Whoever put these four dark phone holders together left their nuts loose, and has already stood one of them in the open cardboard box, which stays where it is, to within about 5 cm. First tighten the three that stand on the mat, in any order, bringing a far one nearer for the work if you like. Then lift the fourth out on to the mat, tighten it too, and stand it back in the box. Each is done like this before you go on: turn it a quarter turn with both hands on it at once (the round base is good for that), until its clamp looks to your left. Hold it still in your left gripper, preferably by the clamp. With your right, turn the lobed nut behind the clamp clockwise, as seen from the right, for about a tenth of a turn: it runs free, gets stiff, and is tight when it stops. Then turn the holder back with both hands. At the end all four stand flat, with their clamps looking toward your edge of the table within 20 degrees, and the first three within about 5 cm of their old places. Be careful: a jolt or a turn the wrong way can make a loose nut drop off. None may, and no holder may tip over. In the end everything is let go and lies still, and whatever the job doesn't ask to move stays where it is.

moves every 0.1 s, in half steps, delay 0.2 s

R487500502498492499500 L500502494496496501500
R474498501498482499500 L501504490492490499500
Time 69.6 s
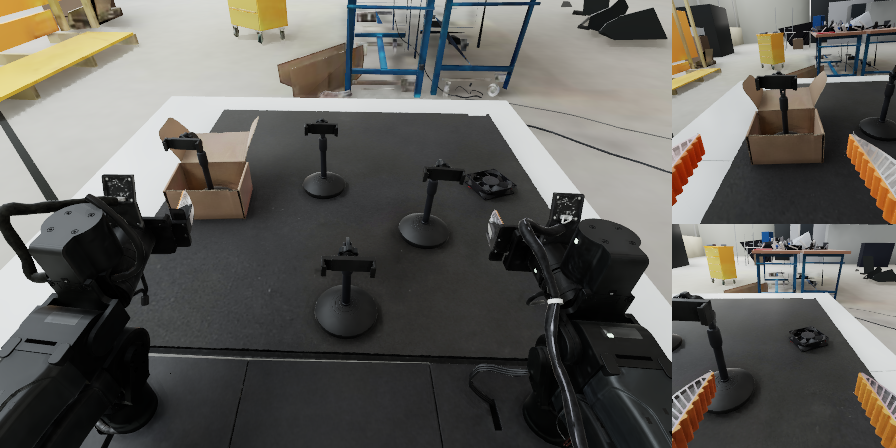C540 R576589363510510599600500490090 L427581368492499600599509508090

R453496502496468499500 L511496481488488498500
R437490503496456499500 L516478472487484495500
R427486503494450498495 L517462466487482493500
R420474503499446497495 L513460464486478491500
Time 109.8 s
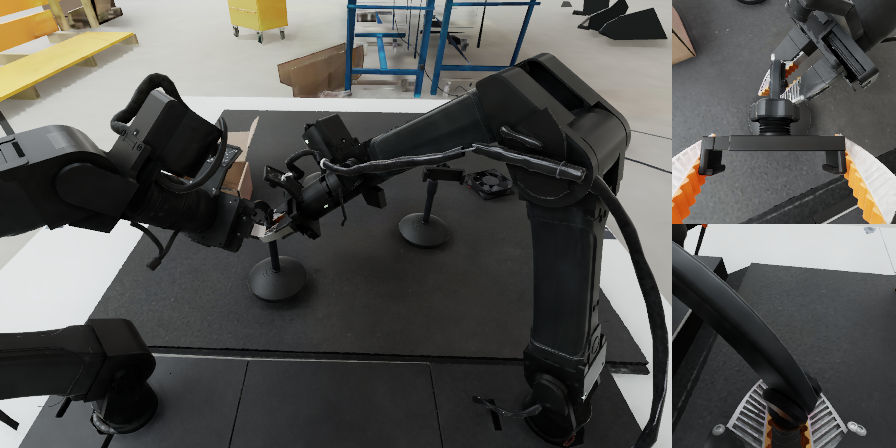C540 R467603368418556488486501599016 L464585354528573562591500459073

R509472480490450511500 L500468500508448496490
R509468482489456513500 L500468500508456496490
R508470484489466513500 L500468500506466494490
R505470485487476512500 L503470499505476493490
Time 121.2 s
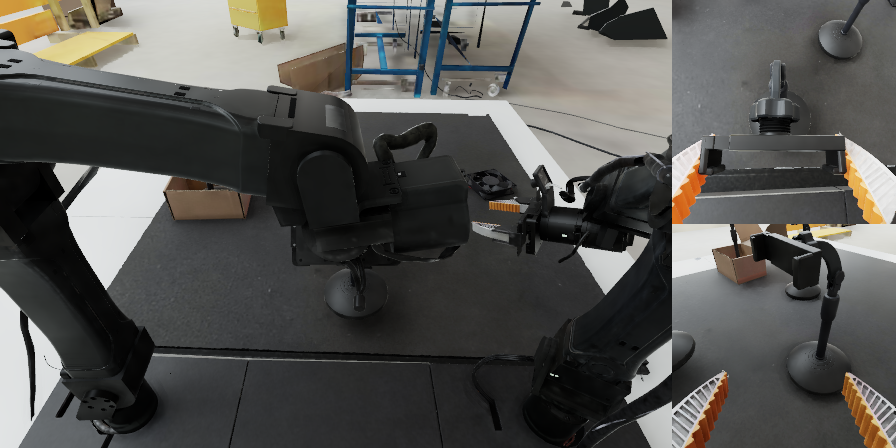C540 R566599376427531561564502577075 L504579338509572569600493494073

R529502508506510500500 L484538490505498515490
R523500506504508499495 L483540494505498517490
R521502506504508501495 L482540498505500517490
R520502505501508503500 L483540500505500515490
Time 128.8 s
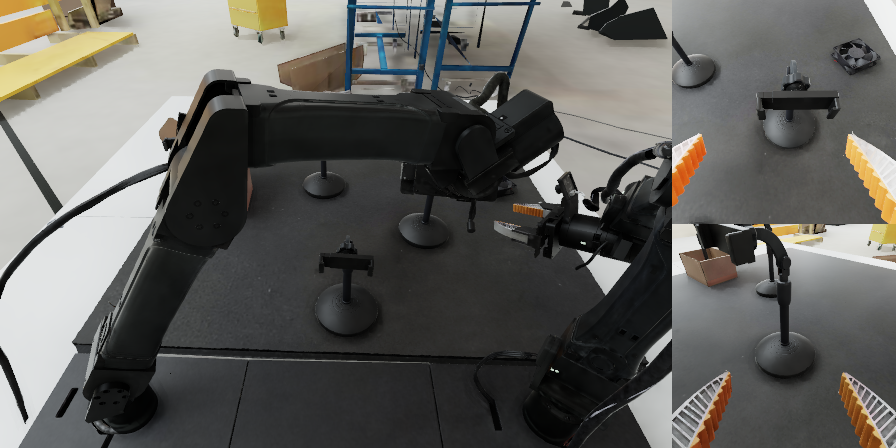C540 R577602379434528570573502569070 L542579378509555583599503488089

L515488524509496499500
L514490526509496499500
L512492526509496499500
L507492522509496499500
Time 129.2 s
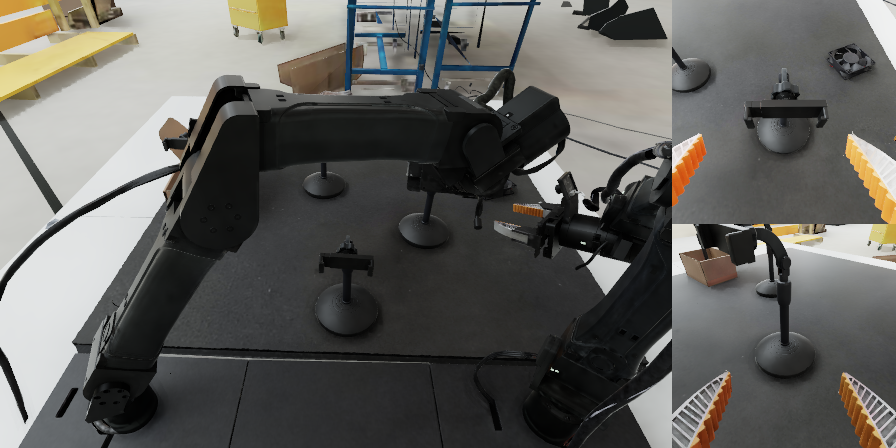C540 R577602379434528570573502569070 L545578380510554584599502488089

L504490518507496498500
L503488516507496498500
L503486516507496498500
L501490515507496498500
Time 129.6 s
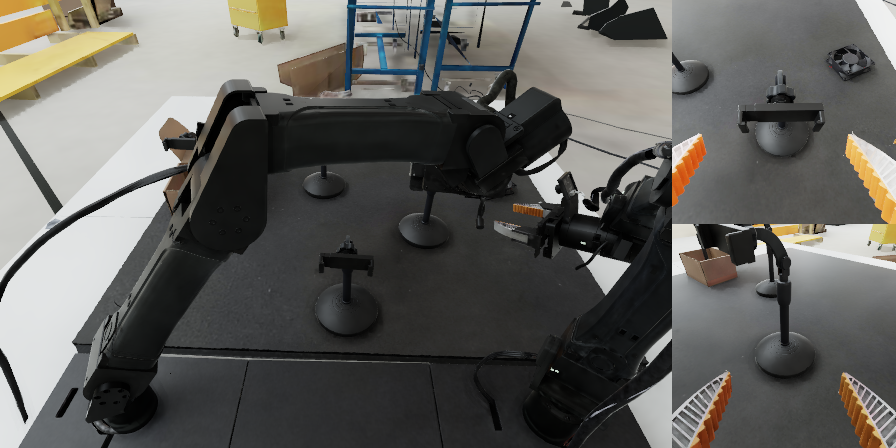C540 R577602379434528570573502569070 L546579381509554584599502488089

L501490515507496498500
L500494513504496499500
L502494511
L502494505
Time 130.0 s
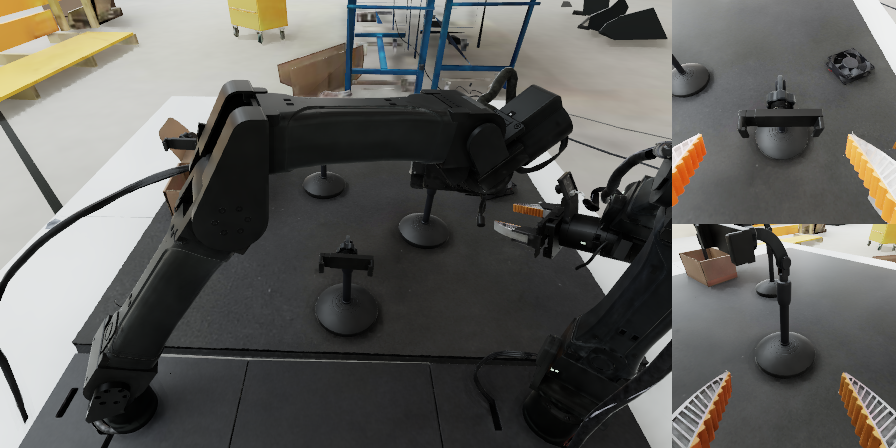C540 R577602379434528570573502569070 L546578382509553585599502488089

hold
hold
hold
hold
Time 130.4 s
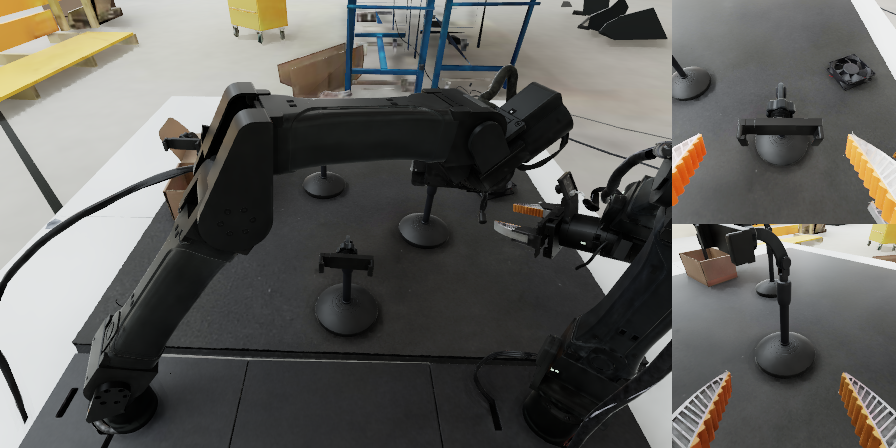C540 R577602379434528570573502569070 L546577383508551585599502490089

L502502511
L504506525
L507514541500498500500
L508524550
L511520536
L510524519499502497500
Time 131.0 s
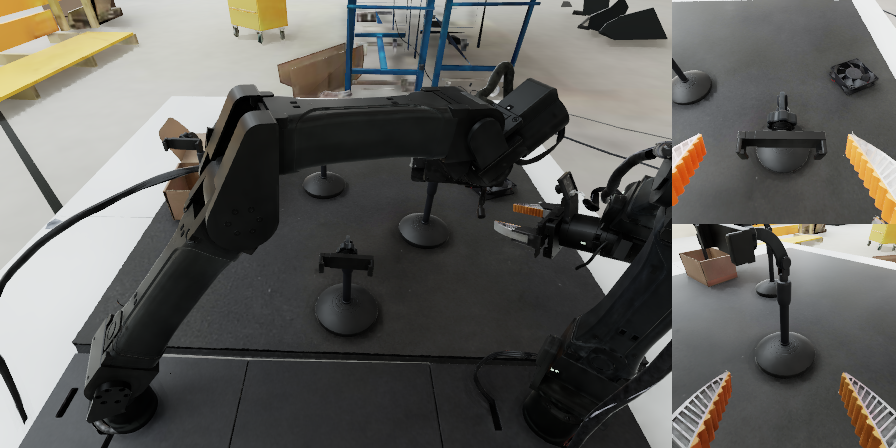C540 R577602379434528570573502569070 L546578387506551586600502491089

L514524507500502494500
L515520501498504493500
L509532499
L506538500
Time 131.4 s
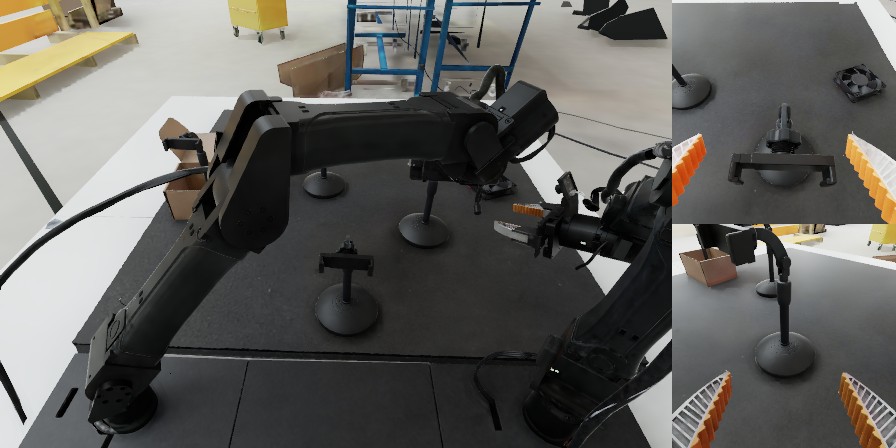C540 R577602379434528570573502569070 L547580391505549587600501493089

L504540499
L504530499
L503530499
L503530499496502501500
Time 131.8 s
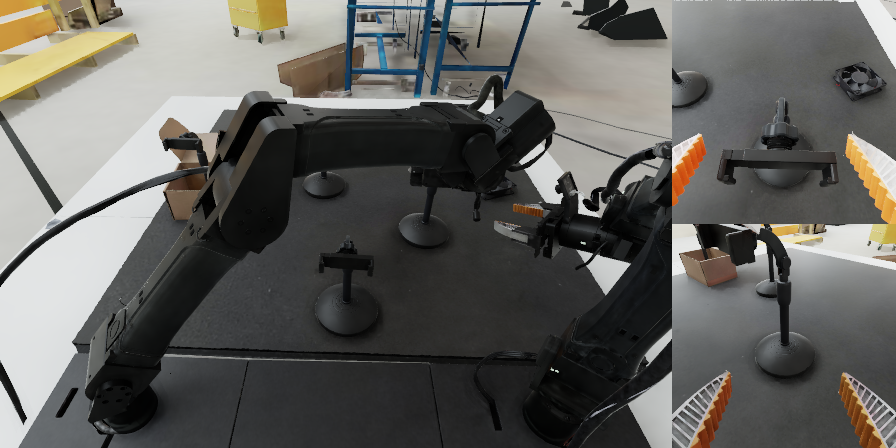C540 R577602379434528570573502569070 L547583392506549587600501493089

L501534498495502502500
L501530498
L501532498
L501532498495502502500
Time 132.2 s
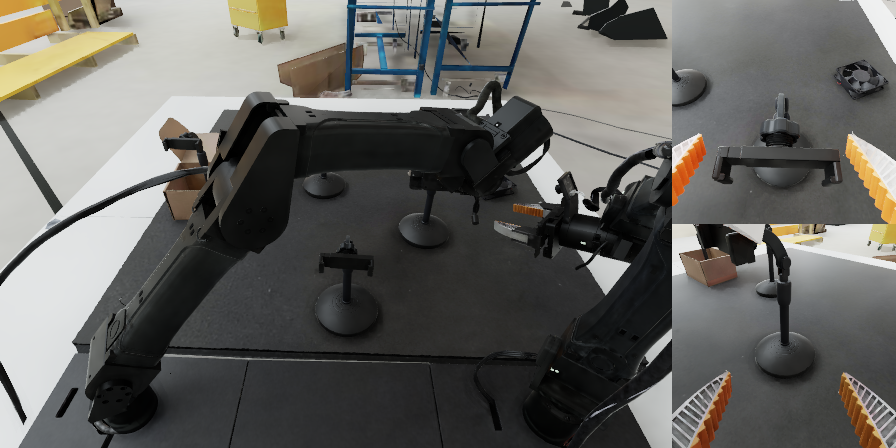C540 R577602379434528570573502569070 L547584392506549587600501493089

L501528498495502502500
L501526498495502502500
L501526498
L501524498
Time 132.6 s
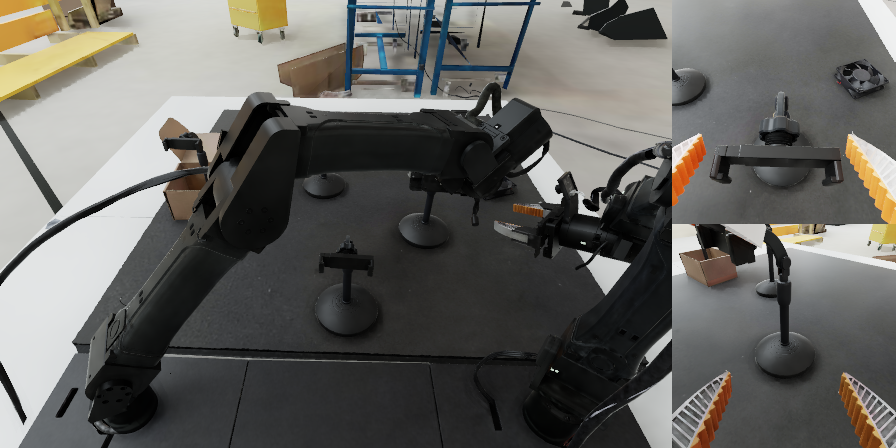C540 R577602379434528570573502569070 L547585392506549587600501493089

L501524498
L501518498
L503512499
L503504499
hold
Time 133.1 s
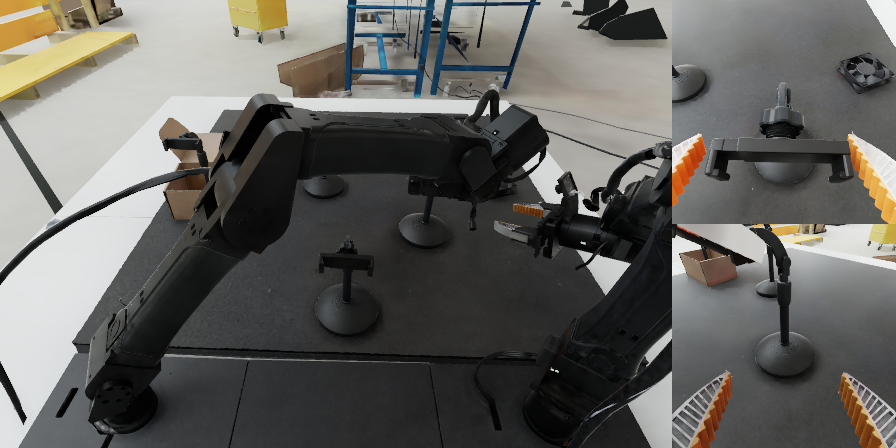C540 R577602379434528570573502569070 L547588392505551586600503492089

hold
hold
hold
hold
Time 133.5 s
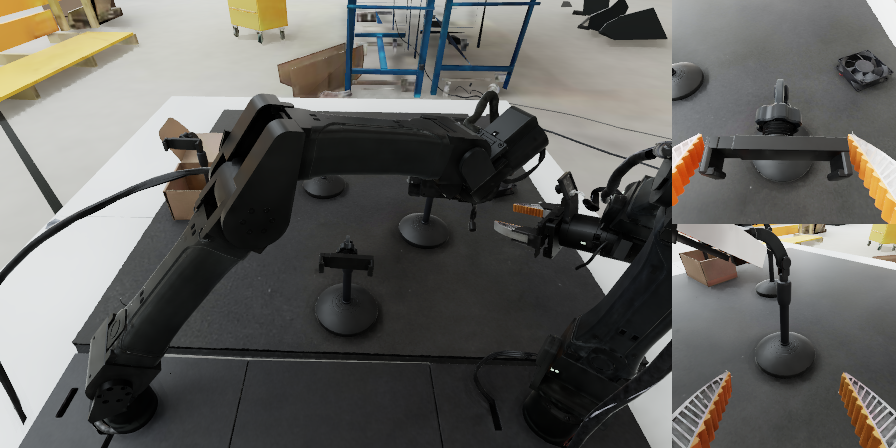C540 R577602379434528570573502569070 L547588392506551586600502492089

L498498499501500498488
L500498500501500498488
L500496500501500498494
L502488501
L500488500
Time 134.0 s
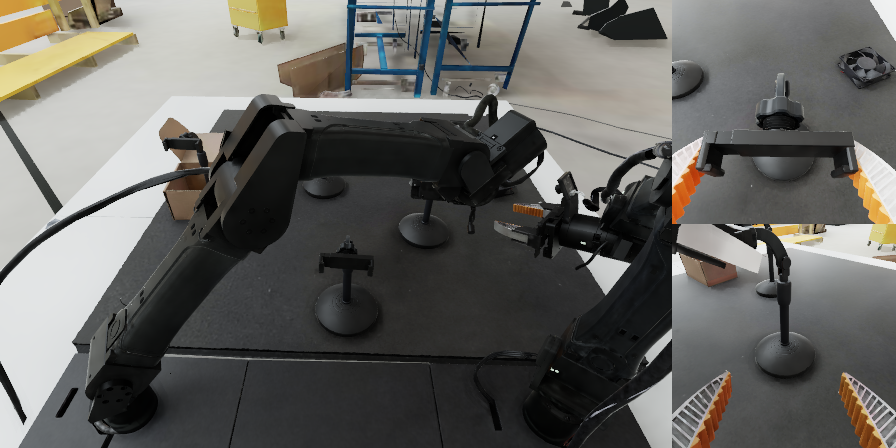C540 R577602379434528570573502569070 L547590392506552586600503492078

L500488500
L500488500501500498493
L500490500501500498493
L500490500
L500490500
L500490500
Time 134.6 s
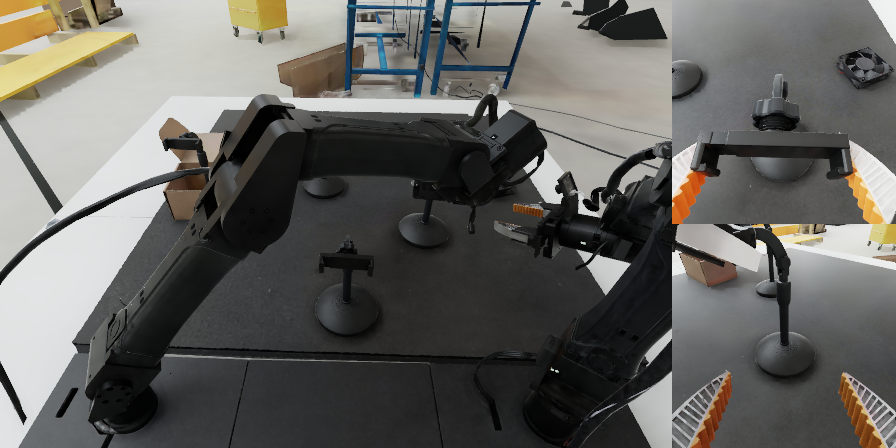C540 R577602379434528570573502569070 L547590392506552586600502492073

L500490500
L500490500501500498485
L502488501501500498485
L503486503504500495485
L505482504507500492490
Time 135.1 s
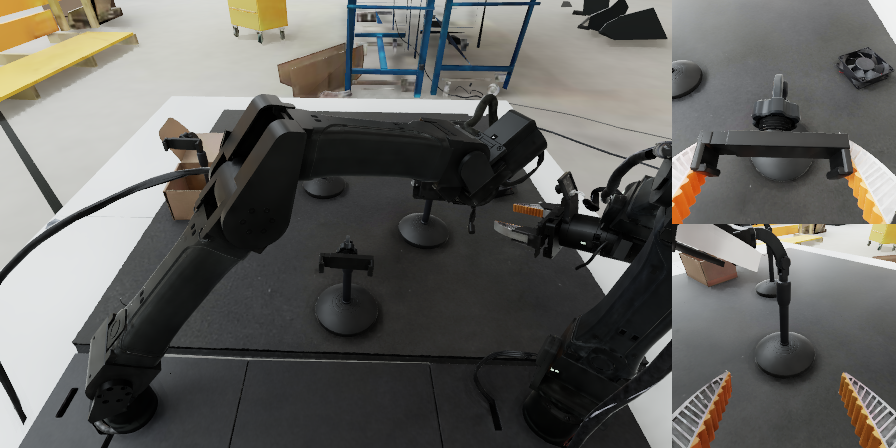C540 R577602379434528570573502569070 L547590392506552586600502492073

L503470503507500492490
L501460503506500494490
L497440501503500497490
L494422498500500500490
L496410501
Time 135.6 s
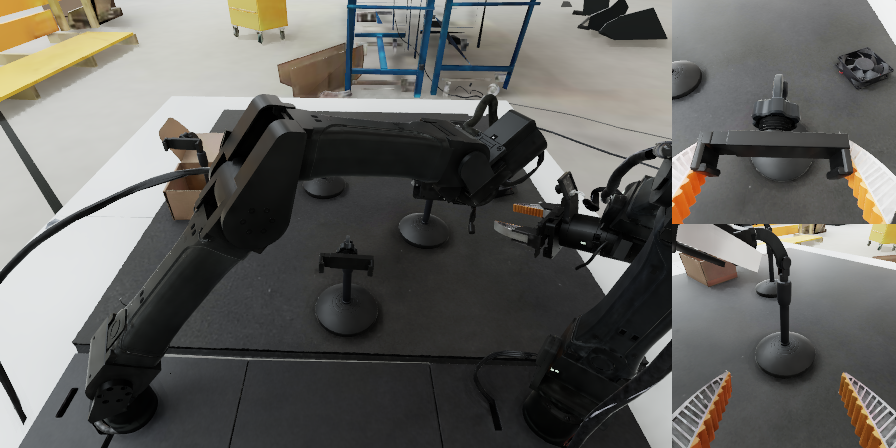C540 R577602379434528570573502569070 L548590392506552585600503491073

L497416503504496499490
L492456504505496504490
L490494503504496508490
L490516503503496510490
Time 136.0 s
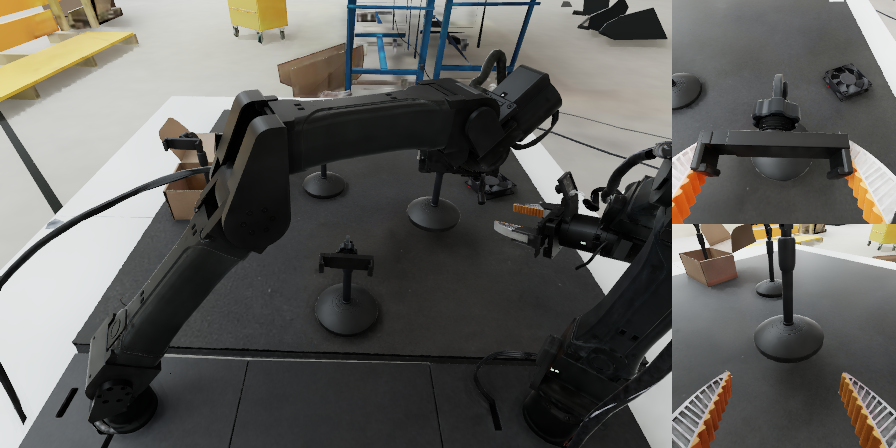C540 R577602379434528570573502569070 L549575391510552585599498489073

L494514504504496508490
L496512505504496506490
L496510505504494506490
L496508505504496506490
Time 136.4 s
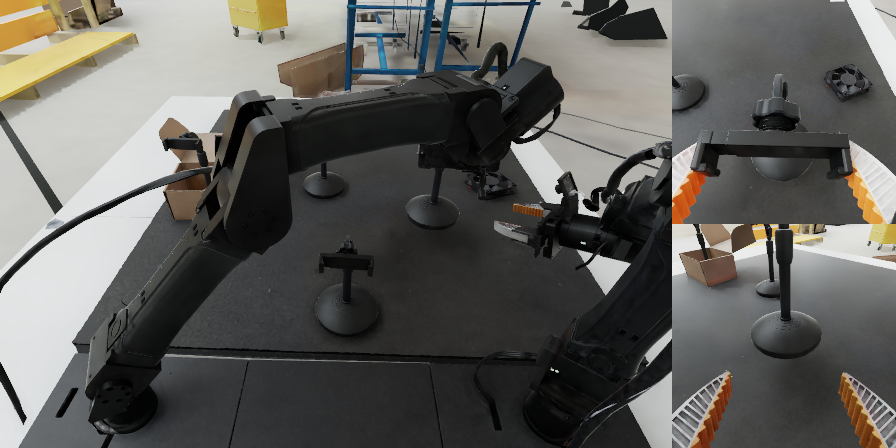C540 R577602379434528570573502569070 L548575391509553584599499489073

L496504505505496504490
L494492504506496500490
L494486504506496500490
L497486503
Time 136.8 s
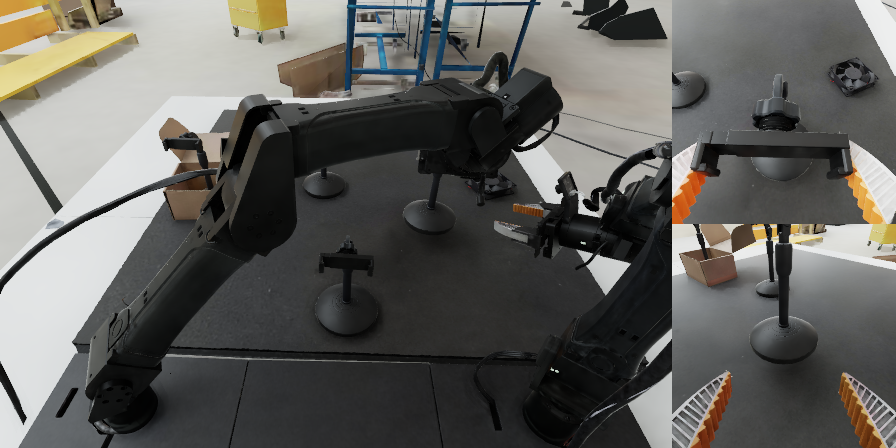C540 R577602379434528570573502569070 L548578391508553584599502490073

L499486502
L502488501
L504490499
L504490499
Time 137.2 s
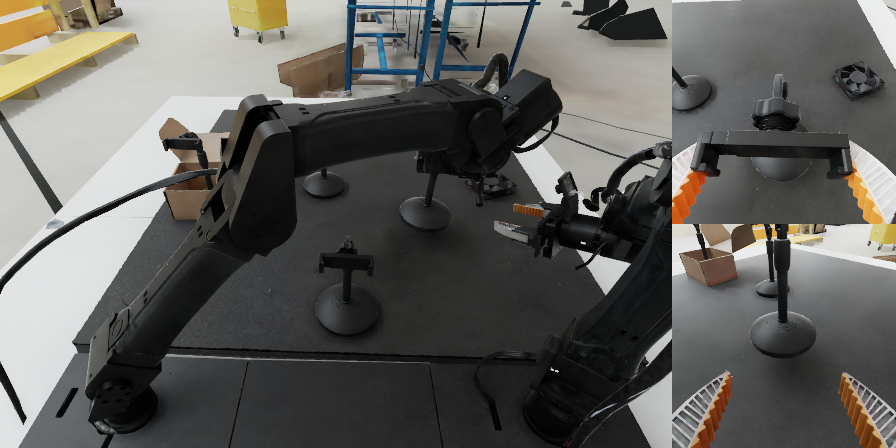C540 R577602379434528570573502569070 L547577392505552585600504491073

L504490499
L504490499
L504492499
L503496499
hold
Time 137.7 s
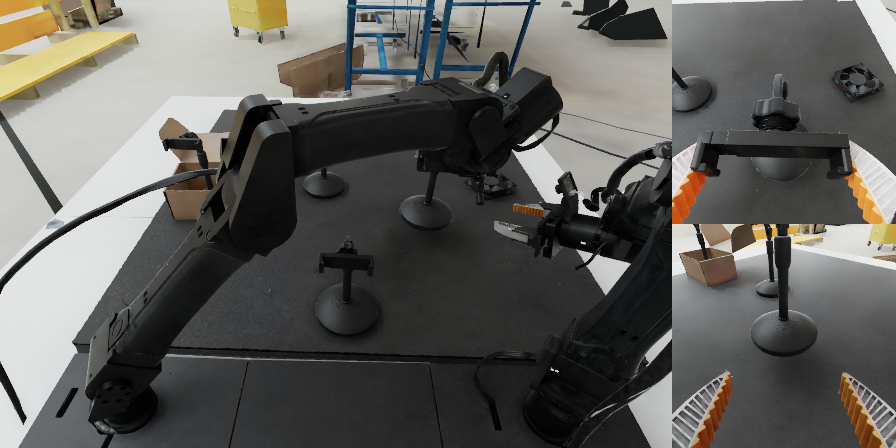C540 R577602379434528570573502569070 L547576392506551586600503492073

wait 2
R489500502496496499500 L489498496499500496490
R475500506494490498500 L476496491500500494490
R457498514493482495500 L447494481
R439496521490472492500 L425470473503498491490
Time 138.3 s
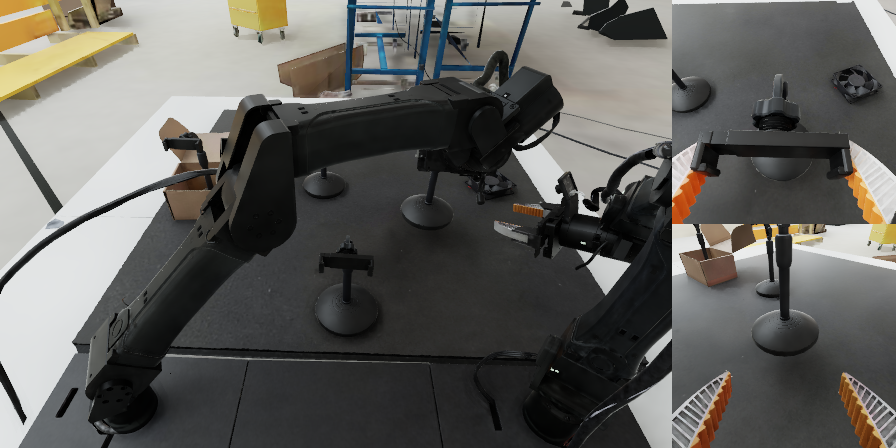C540 R577602379433528569572502569070 L547578392505552586600503492073

R451500519490478492500 L440444478506498483490
R452506517488478492500 L441434481508498477490
R447516513486476493500 L435446481508498477490
R441514515484474492500 L421468476505498485490
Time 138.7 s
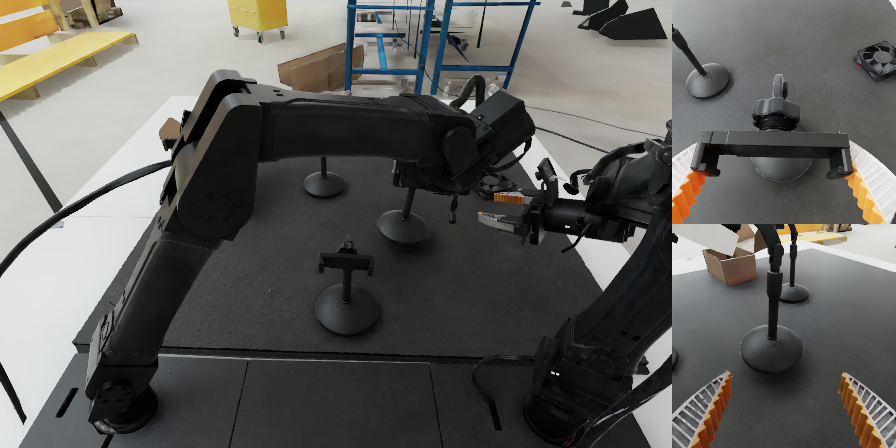C540 R568598382426530560563499578070 L537581388503553585599508491073

R434512519484470490500 L417488477504496489490
R429510521485466488500 L420496480504496489490
R441514515487472489500 L437496486504496489490
R440514514485470488500 L450508491504496489490
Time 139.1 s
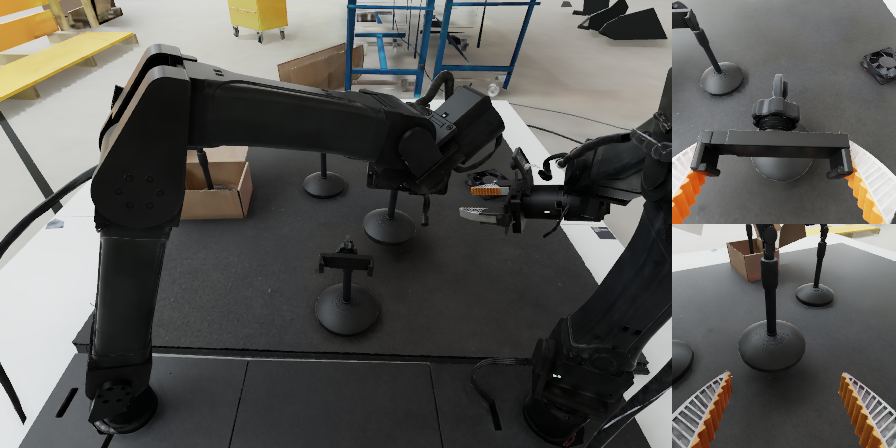C540 R559597385419535547550499586070 L526580383504552585600505492073

R434516512483468488500 L462518495505496487490
R443516511485472488500 L470516496504498489490
R440516508487472489500 L477514498503498491490
R443518505485472488500 L485504501504498489490
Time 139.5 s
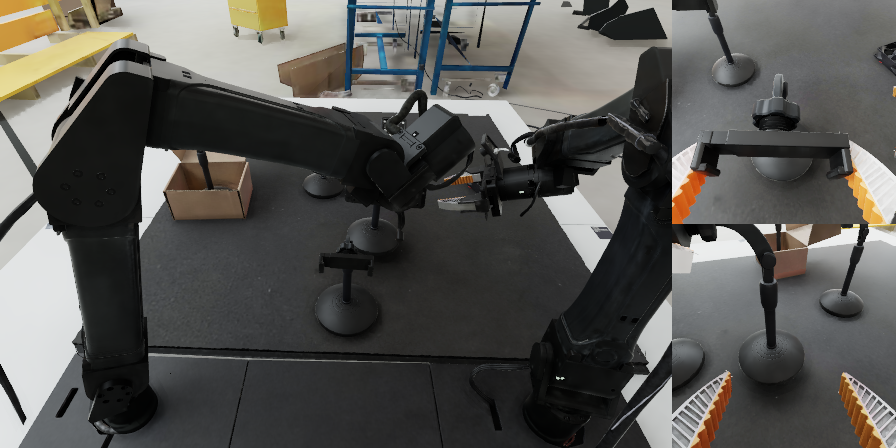C540 R548596390414540532535499594070 L518585381504552585600505492073

R445516510488472487500 L489498502504498489490
R450516508488474487500 L487496502503498491490
R461520501487480489500 L487494502503498491490
R466520501488482492500 L487496502503498492490
